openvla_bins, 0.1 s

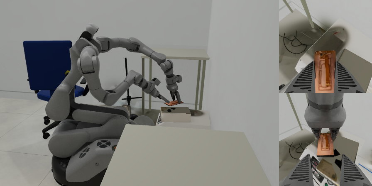R 200 56 1981, 65 48 59, 51 30 -81, 97. L 310 62 2054, 29 83 48, 50 30 -81, 64. Base. Camera 1238, 0 -94 -34

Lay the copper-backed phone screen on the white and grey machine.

128 130 130 128 127 128 207 128 128 128 128 128 128 131 128 128 128
